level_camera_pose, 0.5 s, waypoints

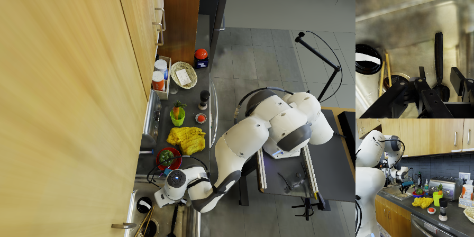R -33 1084 62, -7 98 -18, 95 1 -32, 39. Camera 1226, 0 89 45, 100 1 0
R492771266493598482595501468039

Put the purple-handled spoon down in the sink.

R481745304482596479577500436035
